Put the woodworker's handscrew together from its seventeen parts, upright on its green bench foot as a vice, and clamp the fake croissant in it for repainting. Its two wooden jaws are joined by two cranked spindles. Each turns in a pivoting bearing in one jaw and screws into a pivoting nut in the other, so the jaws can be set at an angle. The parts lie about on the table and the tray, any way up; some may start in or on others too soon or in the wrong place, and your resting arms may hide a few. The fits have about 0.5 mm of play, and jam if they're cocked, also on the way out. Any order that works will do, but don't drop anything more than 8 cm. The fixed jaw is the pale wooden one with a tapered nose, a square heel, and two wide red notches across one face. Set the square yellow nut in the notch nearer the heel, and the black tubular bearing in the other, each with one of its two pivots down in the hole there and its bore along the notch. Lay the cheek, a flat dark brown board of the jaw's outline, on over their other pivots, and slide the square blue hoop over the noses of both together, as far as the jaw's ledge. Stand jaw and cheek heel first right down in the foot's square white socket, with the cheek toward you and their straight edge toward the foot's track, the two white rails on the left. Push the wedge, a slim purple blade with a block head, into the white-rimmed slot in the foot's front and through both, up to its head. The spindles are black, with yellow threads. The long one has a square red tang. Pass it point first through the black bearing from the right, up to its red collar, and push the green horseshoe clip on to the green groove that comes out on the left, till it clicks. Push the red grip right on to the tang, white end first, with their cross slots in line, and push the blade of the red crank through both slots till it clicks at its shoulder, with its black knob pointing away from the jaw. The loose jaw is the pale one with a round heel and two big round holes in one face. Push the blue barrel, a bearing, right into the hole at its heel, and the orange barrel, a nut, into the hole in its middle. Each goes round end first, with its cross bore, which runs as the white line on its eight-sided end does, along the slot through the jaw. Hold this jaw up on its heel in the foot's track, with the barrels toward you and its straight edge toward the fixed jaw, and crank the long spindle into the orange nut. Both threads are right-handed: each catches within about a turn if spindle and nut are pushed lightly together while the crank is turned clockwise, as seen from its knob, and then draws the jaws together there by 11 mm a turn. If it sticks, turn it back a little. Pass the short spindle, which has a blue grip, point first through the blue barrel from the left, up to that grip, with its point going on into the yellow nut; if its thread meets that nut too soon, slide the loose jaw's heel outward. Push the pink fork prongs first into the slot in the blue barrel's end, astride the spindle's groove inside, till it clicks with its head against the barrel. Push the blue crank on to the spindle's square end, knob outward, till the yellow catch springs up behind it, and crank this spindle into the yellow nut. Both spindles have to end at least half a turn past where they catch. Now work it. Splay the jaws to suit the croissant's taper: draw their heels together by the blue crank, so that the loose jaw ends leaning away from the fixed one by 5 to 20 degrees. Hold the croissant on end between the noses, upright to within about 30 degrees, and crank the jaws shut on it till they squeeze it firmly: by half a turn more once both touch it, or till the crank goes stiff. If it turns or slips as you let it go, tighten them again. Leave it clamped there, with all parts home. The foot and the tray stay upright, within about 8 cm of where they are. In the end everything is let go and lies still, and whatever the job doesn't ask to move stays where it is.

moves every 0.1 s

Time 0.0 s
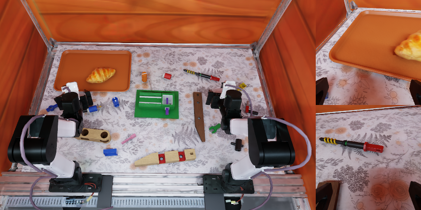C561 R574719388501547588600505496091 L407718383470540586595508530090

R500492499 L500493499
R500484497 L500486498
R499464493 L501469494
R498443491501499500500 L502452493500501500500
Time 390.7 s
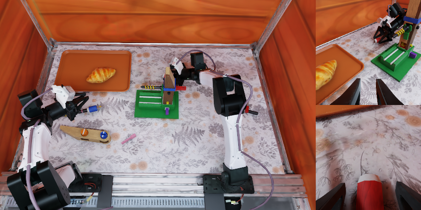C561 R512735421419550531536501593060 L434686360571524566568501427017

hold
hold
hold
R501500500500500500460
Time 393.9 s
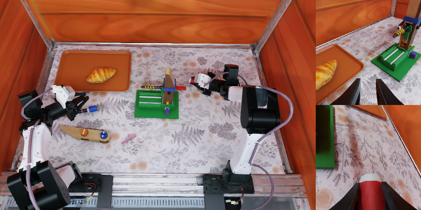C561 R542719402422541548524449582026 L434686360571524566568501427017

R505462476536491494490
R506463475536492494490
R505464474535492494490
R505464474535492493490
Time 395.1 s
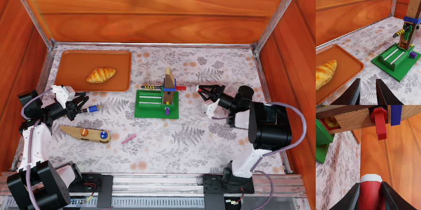C561 R546704382417510556501402519026 L434686360571524566568501427017

R493479485518496496490
R491483489513497497490
R489488489510498497490
R488489490508499498490
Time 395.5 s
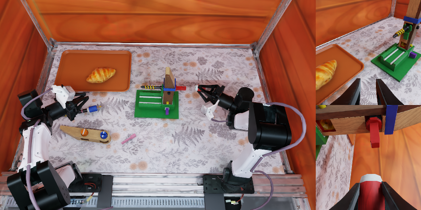C561 R545701380416506555499400510026 L434686360571524566568501427017

R490491491506499498490
R491491493505500499490
R492492495505502499490
R492492496505502499490
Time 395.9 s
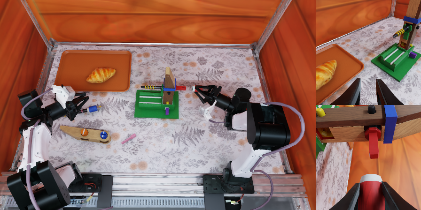C561 R542700379415505552498400507026 L434686360571524566568501427017

R495493496504502499490
R499494497503503499490
R500495497502503499490
R500495496502502499490
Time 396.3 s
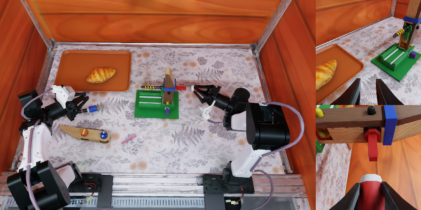C561 R541700379415505553498400505026 L434686360571524566568501427017

R500495496
R500495496
R500495496
R500497497
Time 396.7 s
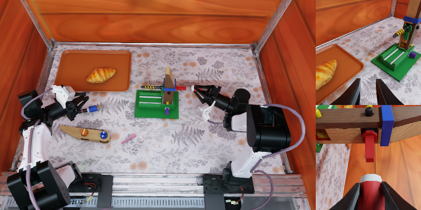C561 R541698378416504554498400503026 L434686360571524566568501427017

hold
hold
hold
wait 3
R497502500
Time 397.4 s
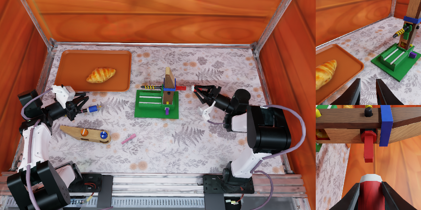C561 R541698378416504554497400503026 L434686360571524566568501427017

R494502500498499500490
R494502500
R494502501498499501490
R494501502498499501490
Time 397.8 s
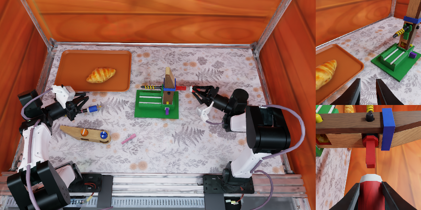C561 R539699378415505553497400504026 L434686360571524566568501427017

R494500502
R497500502
R499500503
R501500503
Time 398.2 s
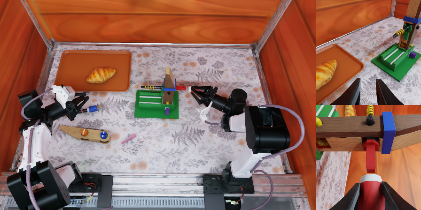C561 R537699377415505552497400505026 L434686360571524566568501427017

R501500503
R500500503
R500500503
R500500503
R500500503
R500500503
R500500503
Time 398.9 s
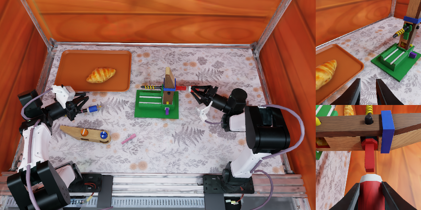C561 R537699378415505552498400505026 L434686360571524566568501427017

R500501502
R500502501
R500503500
hold
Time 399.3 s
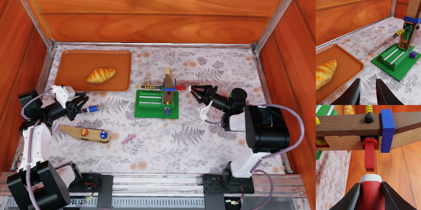C561 R537699378415505552498400506026 L434686360571524566568501427017

hold
hold
hold
R497500500498501500490
R494500500495501500490
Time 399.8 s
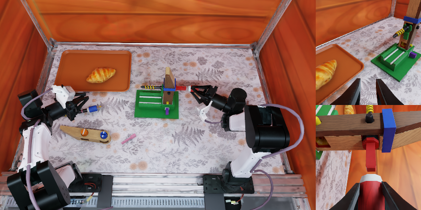C561 R537699378415505552498400506026 L434686360571524566568501427017

R493500500494501500490
R495497500496500500490
R499493500
R500490500
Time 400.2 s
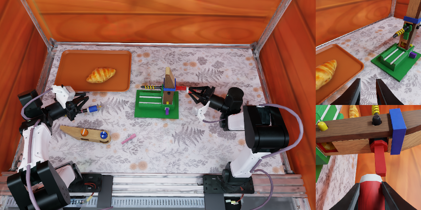C561 R535702378415509552498401514026 L434686360571524566568501427017

R500489499
R500488499503500500490
R500487499503500500490
R500489500503500500490
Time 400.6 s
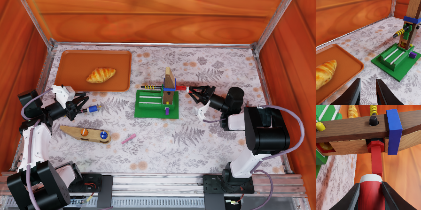C561 R535700378415509552498401513026 L434686360571524566568501427017

R500493500
hold
hold
hold
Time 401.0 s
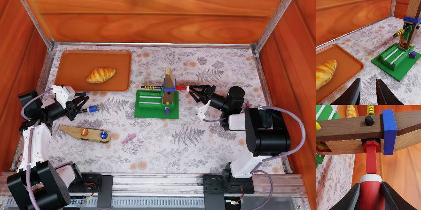C561 R535699378415508552498401512026 L434686360571524566568501427017

hold
R498500499498501500490
R497500499496502501490
R498500499497501501490
R499502500497501500490
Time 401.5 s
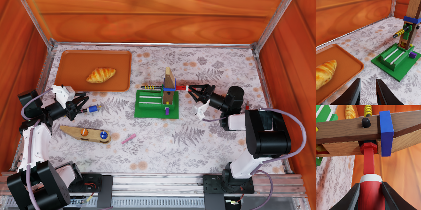C561 R535698378415509553498401513026 L434686360571524566568501427017

R501504500
R500503500
hold
hold
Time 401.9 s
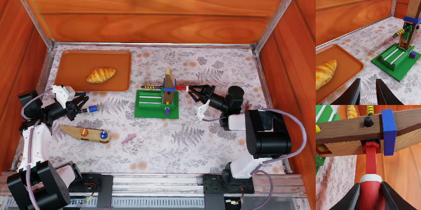C561 R535699378416510553498401516026 L434686360571524566568501427017

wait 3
R497499499
R494499500
R492500500
R494501500
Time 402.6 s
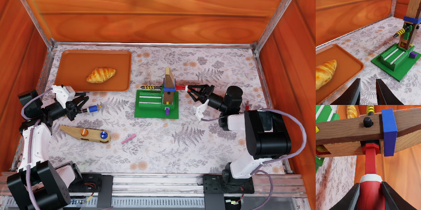C561 R534699379417510554498401515026 L434686360571524566568501427017

R496500499
R495500498
R495500498
R495500498
R495501498
R496501498
R496501498
R497500499498497501490
R498500500496496501490
R498501501496496501490
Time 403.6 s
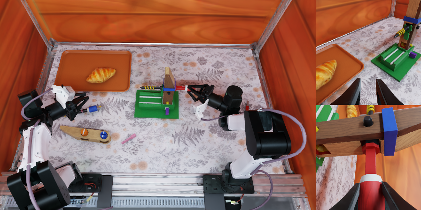C561 R534699379417511554498401516026 L434686360571524566568501427017

R498501501497496501490
R498501500500496501490
R498502499501496501490
R498501498501497501490
R497501498501497501490
R497500498500497501490
R497500498498497501490
R496499499498497501490
R496499500498497501490
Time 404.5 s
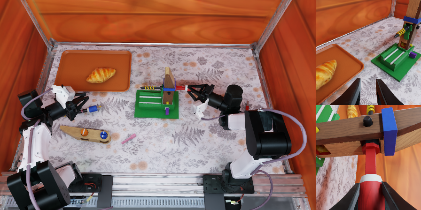C561 R534699379416511553498402517026 L434686360571524566568501427017

R496500500499497501490
R496500500501497501490
R496500500502497501490
R495501499502497501490
R495500499501497501490
R495500499500497501490
R495500499500497501490
R495500499500497501490
R495501499500497501490
R495500499500497501490
R495500499500497501490
R495500499500497501490
R495500499500497501490
R495500499500497501490
R498501499499496501490
R503500499498495502490
R506500499497494502490
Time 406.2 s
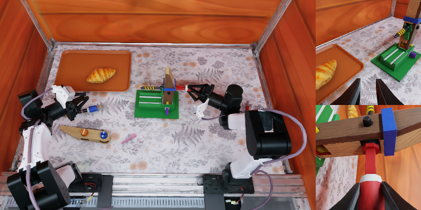C561 R534699379416511552498402518026 L434686360571524566568501427017

R505501499497494502490
R503503498497495501490
R502503498498496501490
R503503499499497501490
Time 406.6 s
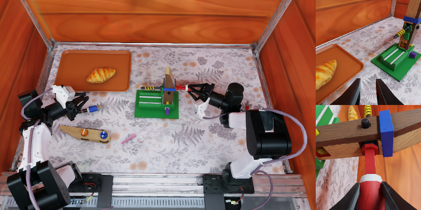C561 R534699379414512550498402519026 L434686360571524566568501427017

R503503499
R503503499
R502503499
R501503500
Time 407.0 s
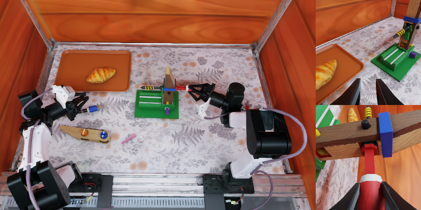C561 R534699378413511548498402520026 L434686360571524566568501427017

R501502500
hold
hold
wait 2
R499500500
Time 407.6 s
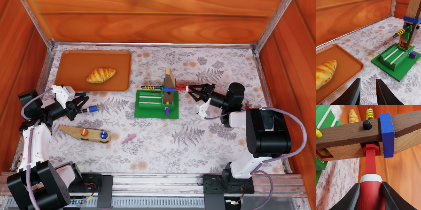C561 R535699378413511547499402520026 L434686360571524566568501427017

R497500499500502500490
R495501498498502500490
R493502497497502501490
R493502496498501501490
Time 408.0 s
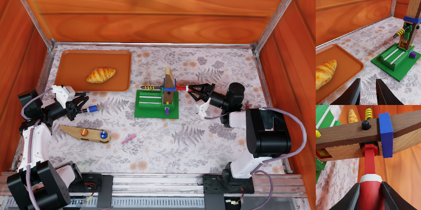C561 R534699378413511548499402520026 L434686360571524566568501427017

R491502495499500501490
R492503495500499500490
R491504495502498499490
R489503495499499498490
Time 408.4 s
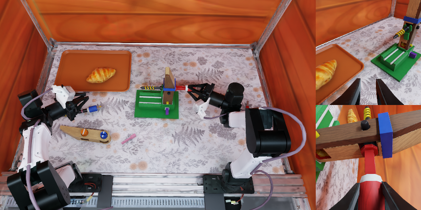C561 R534699379413510548499402520026 L434686360571524566568501427017

R487503495497500498490
R484503495500501498490
R482501495503501499490
R500500500500500500490
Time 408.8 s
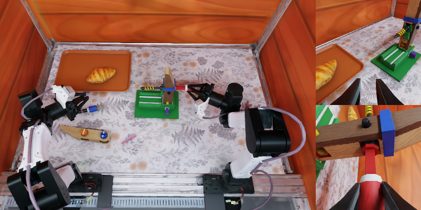C561 R534699379414511550499402520026 L434686360571524566568501427017

R500500500500500500490
hold
R498501500
R498501500
hold
R499500500
R500500500
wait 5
